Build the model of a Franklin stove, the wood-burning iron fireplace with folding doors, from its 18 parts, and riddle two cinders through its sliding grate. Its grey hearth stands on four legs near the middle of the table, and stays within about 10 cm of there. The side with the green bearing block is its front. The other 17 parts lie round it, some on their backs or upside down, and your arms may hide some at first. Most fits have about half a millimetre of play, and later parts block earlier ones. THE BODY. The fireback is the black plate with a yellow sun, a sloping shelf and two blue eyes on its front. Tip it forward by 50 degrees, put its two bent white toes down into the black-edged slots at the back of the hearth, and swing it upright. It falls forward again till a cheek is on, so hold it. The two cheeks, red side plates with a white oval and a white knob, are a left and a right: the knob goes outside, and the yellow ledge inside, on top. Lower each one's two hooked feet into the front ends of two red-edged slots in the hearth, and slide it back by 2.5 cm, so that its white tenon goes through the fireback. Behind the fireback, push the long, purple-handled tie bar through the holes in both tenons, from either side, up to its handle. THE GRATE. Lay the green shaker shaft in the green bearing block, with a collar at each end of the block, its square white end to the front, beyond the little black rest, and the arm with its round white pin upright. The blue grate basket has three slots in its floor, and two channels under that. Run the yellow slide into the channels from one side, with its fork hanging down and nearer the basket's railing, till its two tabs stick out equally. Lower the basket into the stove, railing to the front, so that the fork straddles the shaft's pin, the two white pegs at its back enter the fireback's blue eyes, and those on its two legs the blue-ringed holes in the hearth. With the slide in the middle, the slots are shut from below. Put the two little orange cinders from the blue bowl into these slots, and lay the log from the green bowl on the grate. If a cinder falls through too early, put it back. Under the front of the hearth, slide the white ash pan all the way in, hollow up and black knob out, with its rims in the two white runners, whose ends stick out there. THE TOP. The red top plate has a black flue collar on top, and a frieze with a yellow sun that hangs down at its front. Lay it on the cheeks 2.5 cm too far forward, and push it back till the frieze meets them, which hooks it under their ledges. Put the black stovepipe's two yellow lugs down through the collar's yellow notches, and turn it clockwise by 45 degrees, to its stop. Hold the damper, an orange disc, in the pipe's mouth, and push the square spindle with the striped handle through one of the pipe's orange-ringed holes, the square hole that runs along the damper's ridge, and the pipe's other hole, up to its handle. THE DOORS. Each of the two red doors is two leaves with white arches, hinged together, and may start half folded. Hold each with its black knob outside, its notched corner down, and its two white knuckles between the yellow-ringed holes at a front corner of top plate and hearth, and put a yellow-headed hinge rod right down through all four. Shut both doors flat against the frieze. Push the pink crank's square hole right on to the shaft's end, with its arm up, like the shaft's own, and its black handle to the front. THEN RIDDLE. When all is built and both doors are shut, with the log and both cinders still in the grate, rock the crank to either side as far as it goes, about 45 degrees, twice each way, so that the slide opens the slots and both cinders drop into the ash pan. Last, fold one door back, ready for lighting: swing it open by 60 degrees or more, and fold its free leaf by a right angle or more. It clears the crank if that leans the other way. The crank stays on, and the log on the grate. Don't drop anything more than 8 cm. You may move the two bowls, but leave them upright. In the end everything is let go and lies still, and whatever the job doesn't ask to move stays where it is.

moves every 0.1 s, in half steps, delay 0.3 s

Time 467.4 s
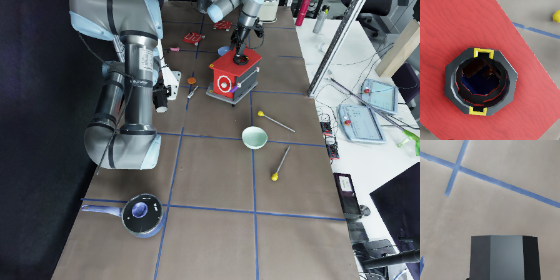C555 R431727473498600499403498475066 L529682515473596493518497402088

R540470517521450488490 L447498484493496507500
R531478513517462491490 L457500488495498506500
R531478513517462491490 L457500488495498508500
R531478513517462491490 L455500488495498510500
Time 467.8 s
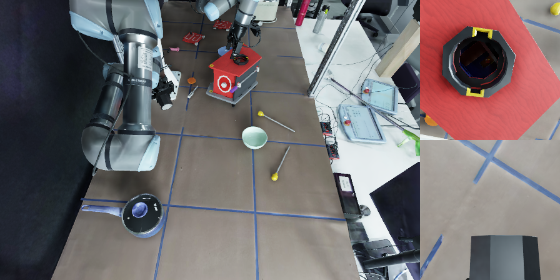C555 R436723475501600508412505453066 L523680513472595489521495402088

R535476515519458488490 L453500486495496514500
R535476515521456488490 L449500484494494519500
R538476517523454486490 L447502484496492522500
R540476517525454484490 L445504487498490524500
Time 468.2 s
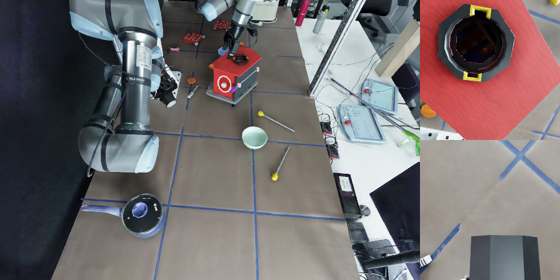C555 R440720477504599517421513440066 L519680511469594486522493403088

R529482512519464488490 L455504490500492520500
R529482512519466486490 L455506492500488520500
R531482513519464486490 L455508494499486518500
R533480515521462484490 L451508492497482516500
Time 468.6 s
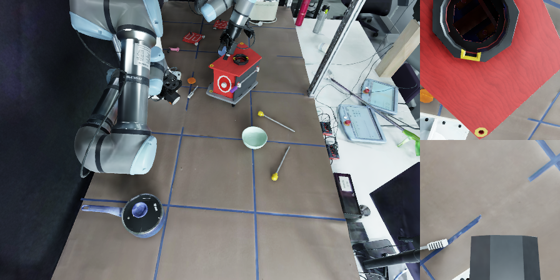C555 R445717479505596526435523428066 L513679509462591483526493404088

R538478517523460482490 L447508490493480517500
R538476517524458480490 L445506488489478515500
R540476517524458478490 L445506488485478515500
R540476517524458478490 L443506489481478514500
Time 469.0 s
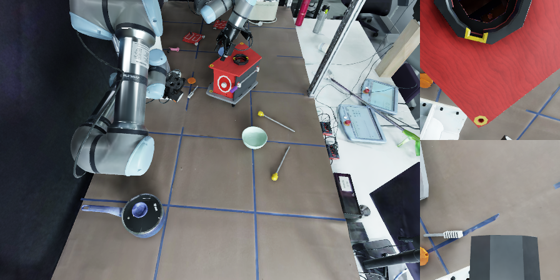C555 R449715481506593535448533421066 L509679508457588481532495406088

R540476517524458476490 L443506489479478514500
R529482512519468482490 L455506494483482511500
R529482514516470481490 L455506494481484512500
R529480516516470481490 L453506492477484514500
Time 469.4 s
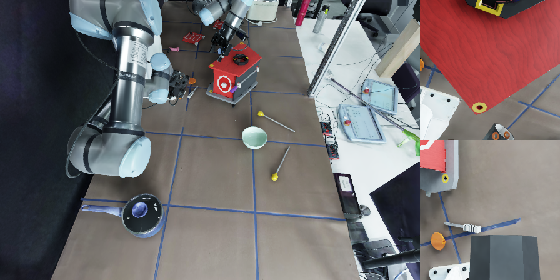C555 R453712483507589546465545418066 L503680506455584472542492409088

R523484512513476483490 L461504493481488512500
R527482514514474481490 L459506491479488514500
R529482516514472479490 L457506491477486518500
R534480517516468475490 L459510491480488520500
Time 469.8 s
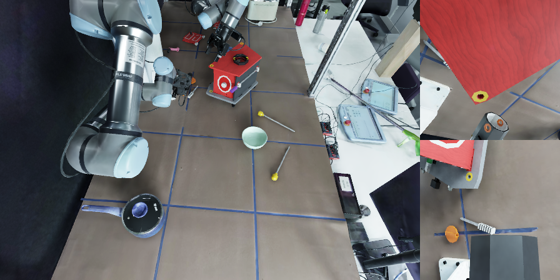C555 R457710485507584553481553418066 L499680505454580461549487414088

R536478519518464472490 L461514491482490522500
R538476519518464470490 L470512496487494517500
R538474521515464469490 L478510500493496513500
R538474521515464467490 L484508501497498506500
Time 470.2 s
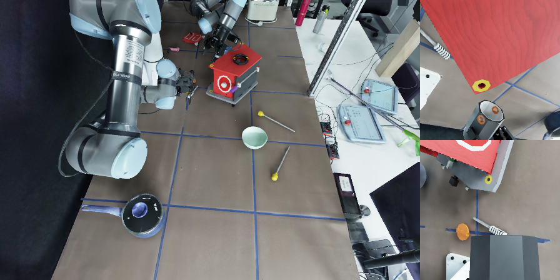C555 R461708486508580559495559420066 L494680503451573451555482418088

R538474521515464465490 L488506503
R538474521513464465490 L490506503
R538474521513464463490 L492506503
R538476519511466463490 L494504502
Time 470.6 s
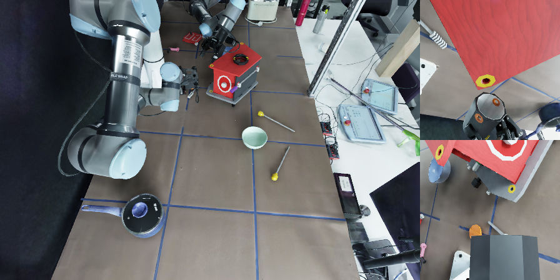C555 R465705489508575565515564425066 L492681502449568447558482421088

R536476519511468465490 L496502502
R529480516510474471490
R527482514508476473490
R525484512508480475490
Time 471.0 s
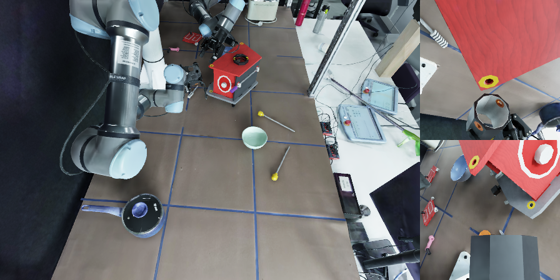C555 R470702491509570571535564432066 L491682503449568447558482421088

R523484512506480477490
R519488510506484481490
R517488511504486482490
R517488509505488484490
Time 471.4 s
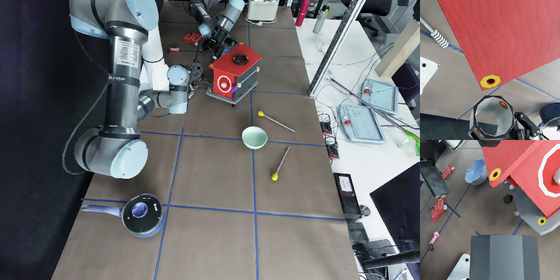C555 R473700493510566574549561438066 L491682503449568447558482421088

R517488509505488484490
R515488509505488484490
R515490507505488486490
R513490507503490488490
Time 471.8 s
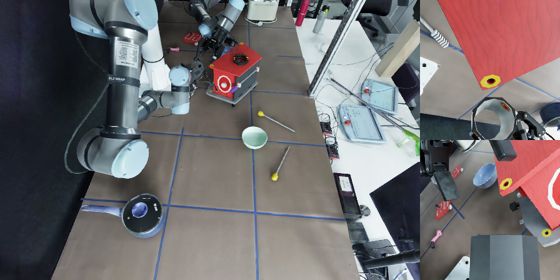C555 R475698494510564576558559443066 L491682503448568447558482420088

R513492507503492488490
R511492507503492490490
R510492505503492490490
R508494505503494492490
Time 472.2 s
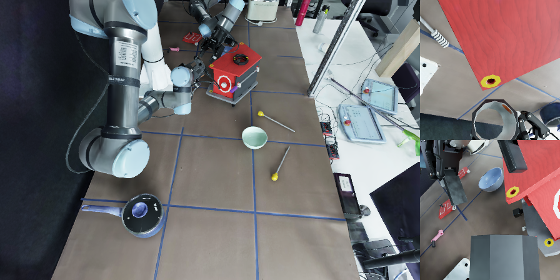C555 R477697495510562578564556447066 L491682503448568447558482420088

R508494505501494492490
R506494503501494492490
R506494503501494492490
R506494503501496494490
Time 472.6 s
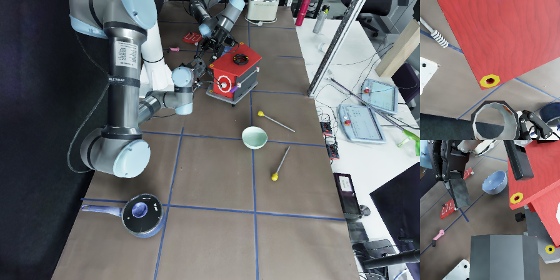C555 R478696495511561579568554450066 L491682503449568447558482420088

R506494503501496494490
R506496503501496494490
R506496503501496494490
R506496503501496494490
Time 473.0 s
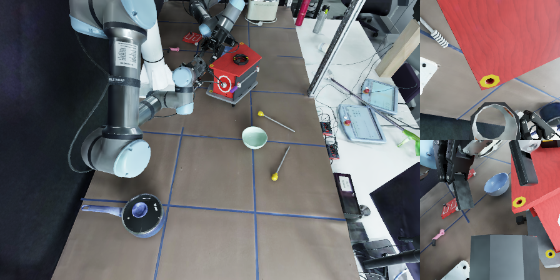C555 R479696496511560579570552451066 L491682503449568447558482421088

R506494503501496494490
R506494503501496494490
R506494503502496496490
R504496504
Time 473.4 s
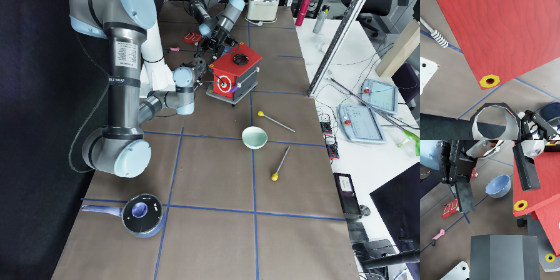C555 R480695496511559580572550453066 L491682503449568447558482421088

R504498502
hold
hold
hold
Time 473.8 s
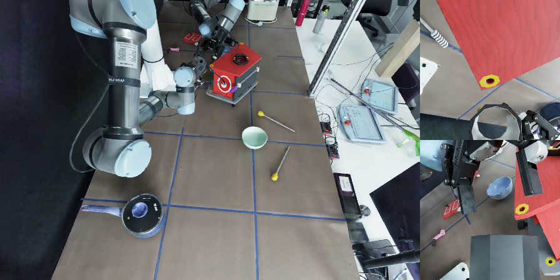C555 R481694496511559580574549454066 L491682503449568447558482421088

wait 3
L494506495
L491512491
L487518487
L483520483500502502500
L483520483
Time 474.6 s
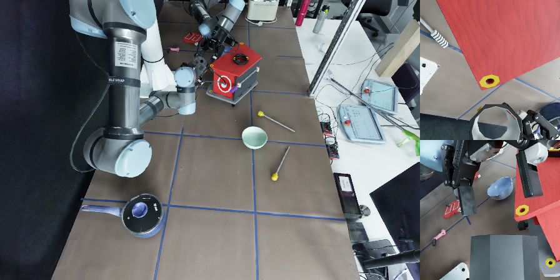C555 R481694497511558580574549454066 L491682503449568447558482421088

L483518483
L483518483
L485516485
L487512487
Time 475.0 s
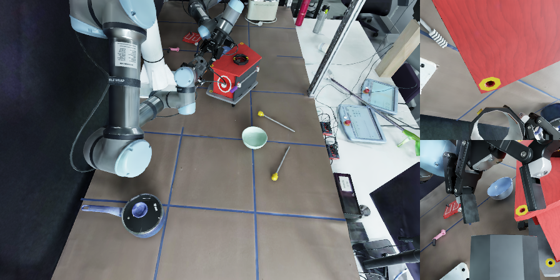C555 R481694497511558580574549454066 L490684501448568447558482420088

L489512489
L489510489
L489510491
L489510491
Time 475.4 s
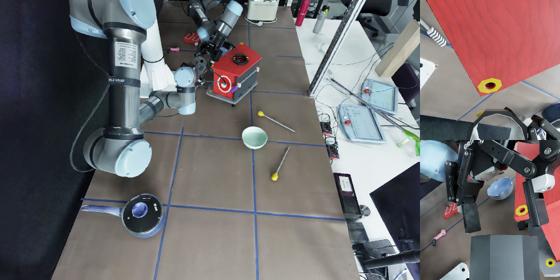C555 R481694497511558580574549454066 L488686500448567448558483420088

L491508493
L491508493
L491506493
L491506493
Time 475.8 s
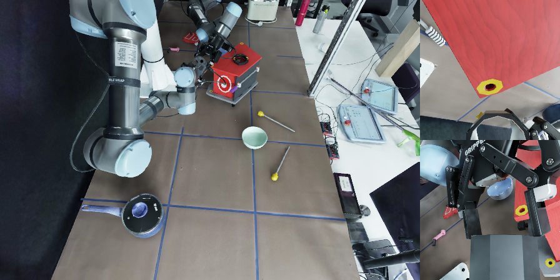C555 R481694497511558580574549454066 L487688499448567448558483420088

L491506493
L491506493
L493506493
L493506493
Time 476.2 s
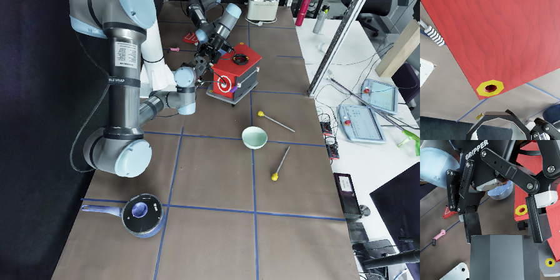C555 R481694497511558580574549454066 L487688498448567448558483420088

L494504495
L494504495
L494504495
L494504495
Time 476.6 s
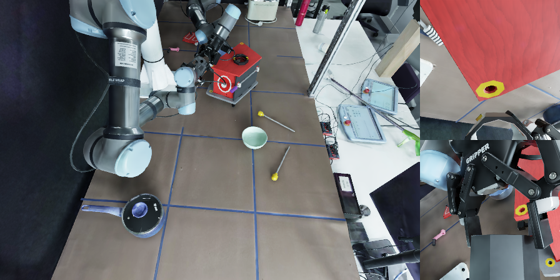C555 R481694497511558580574549454066 L486689498448567448558483420088

L494504495
L493504493
L494504495
L494504495
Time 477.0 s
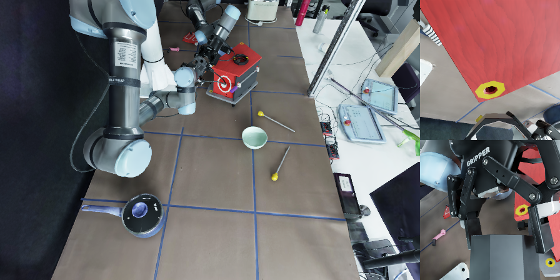C555 R481694497511558580574549454066 L486690497448567448558483420088

L496502496
L498500498500502500460
L498500498500502500460
L498498500500502500460
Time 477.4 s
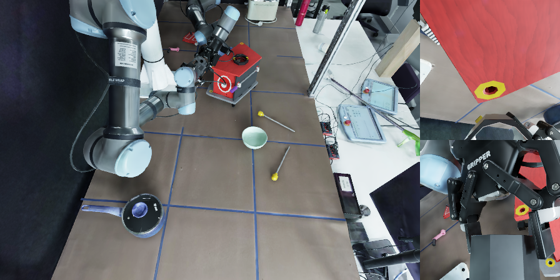C555 R481694497511558580574549454066 L485690497448567448558483420088

hold
L500500500500500500460
L500500500500500500460
L500500500500500500460
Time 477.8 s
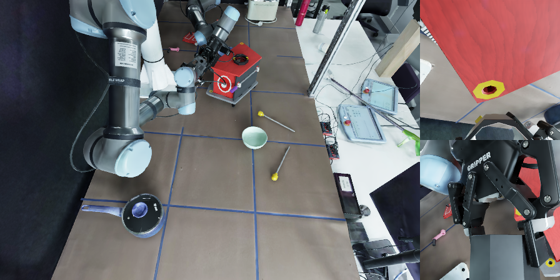C555 R481694497511558580574549454066 L485690496448567448557482420070

L500500500500500500460
hold
hold
hold
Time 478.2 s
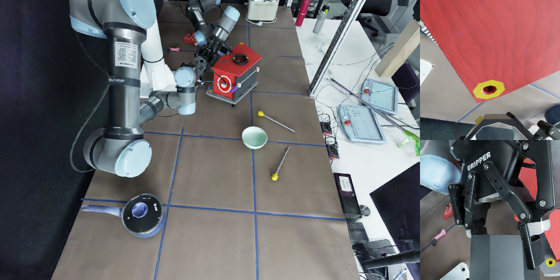C555 R481694497511558580574549454066 L485690496448567448557483420066

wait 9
R500500500500500498522
R500500500500500498522
R500500500500500498522
R500500500500500500522
R500500500500500500520
hold
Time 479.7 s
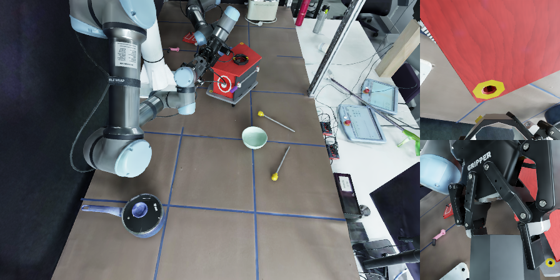C555 R481694497511558580574549454066 L485690496447567448557482420066

hold
hold
hold
hold
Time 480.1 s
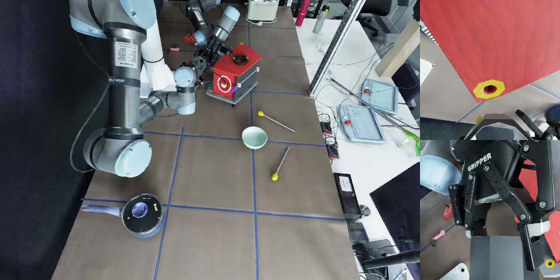C555 R481694497511558580575549454087 L485690496447567448557483420066

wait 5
R499494490
R496486480
R496480472
R496474472
R495472468
R495470466
R497470464
R497468462
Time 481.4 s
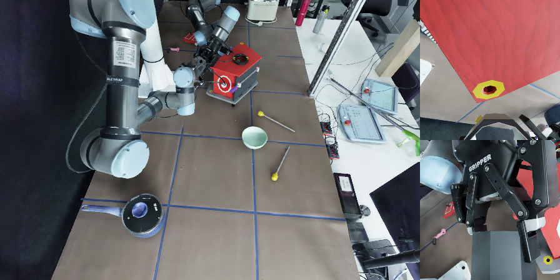C555 R480693494511559580574549454087 L485691496448567448557483420066

R495470460502506504500
R493472460503512508500
R487482461505520514500
R483490461505526516500
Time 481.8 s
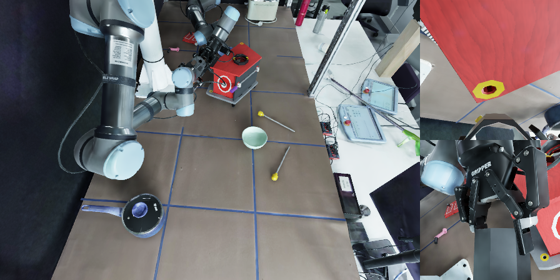C555 R480690490511559580574549454087 L485690496448567448557483420066

R477502464507530517500
R473510468509534517500
R472516472511534517500
R470520476511536515500
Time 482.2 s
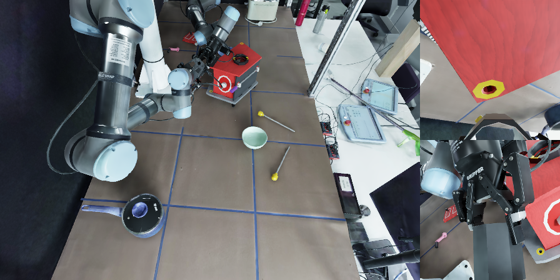C555 R479688485514558580569553450087 L485690496447567448557483420066

R470524480511536513500
R468526483513536511500
R469526485513536511500
R467528487515534509500
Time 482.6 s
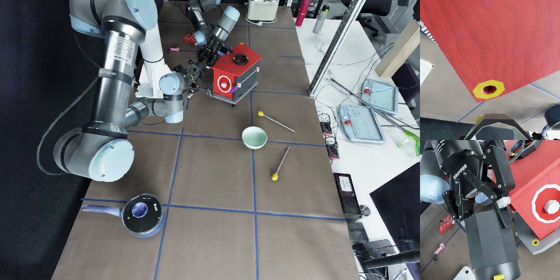C555 R475690481522556580557559443087 L485690496447567448557483420066

R467530489515534509500
R467532491515536509500
R467532493515536509500
R467532495515536507500
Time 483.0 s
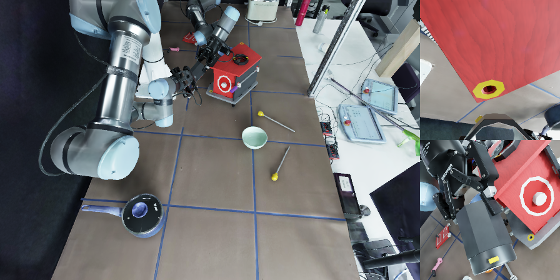C555 R472693480531553579545565439087 L485690496447567448557483420066

R468534497515536507500 L502490500500500498490
R468534497515536507500 L504482500498500496490
R468536499515538509500 L510470499497502490490
R468534503515538509500 L516462497495504484490
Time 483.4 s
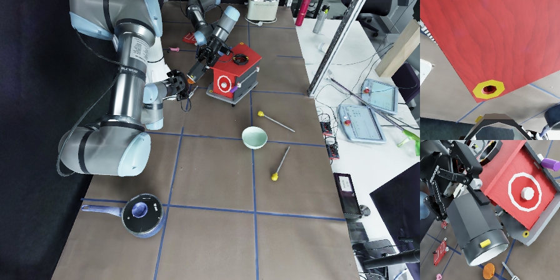C555 R468697479541549577534570437087 L485690496447567448557483420066

R470536504515538511500 L524460498494508478490
R471536508515538511500 L528456498494508476490
R471536510515538513500 L532456497494510472490
R473536512515538515500 L534458497494512470490
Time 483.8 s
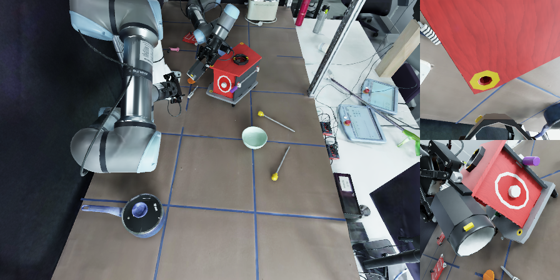C555 R464701479551546573522575437087 L485688496449569448556480419066

R475536516515538517500 L536458499493512468490
R475538518514538519500 L538460499493514468490
R478538520514536523500 L538462501495514466490
R480538522514536525500 L540462503495514466490
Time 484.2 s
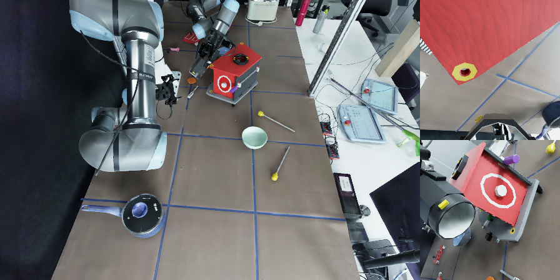C555 R461705480560545567508580440087 L488683496454572448550472418066

R482538526514534529500 L541464505497516466490
R486538527515534531500 L543464507497516466490
R488536529513534533500 L543466507499516466490
R491534531513532537500 L545468508499518466490
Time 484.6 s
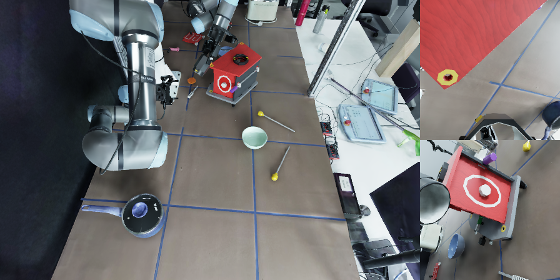C555 R458709482565546561494583444087 L492680496460576449542465416066

R495534533513532539500 L545470510501518466490
R497534532516532543500 L547472510501518468490
R499534534516530545500 L547474512503518468490
R501532534516530547500 L547474514503518468490
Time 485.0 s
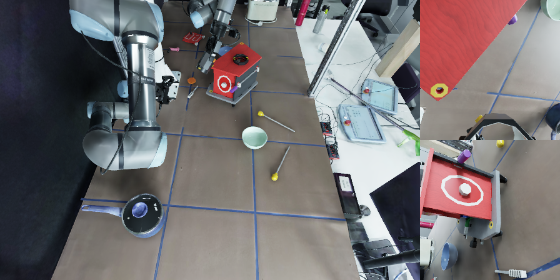C555 R456715486566553553473583452087 L497676497469581451529459414066

R501532536516528549500 L547476516505518467490
R503532536516528551500 L547478516506520469490
R503532536516528553500 L550480518506520469490
R505532536518530553500 L550480518508520471490
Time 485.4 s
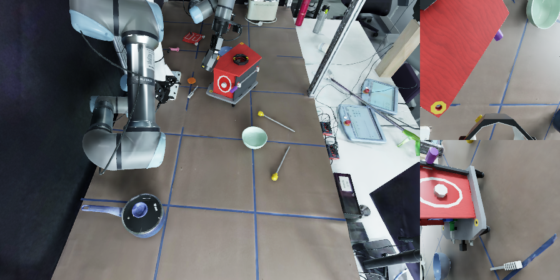C555 R456719490562561549452579461087 L503673498476586454517457411066

R505530536518530553500 L550482518508520471490
R505530536518530553500 L548482520508520473490
R505530536516530553500 L548484520508520473490
R503532536516532553500 L548484522508520473490
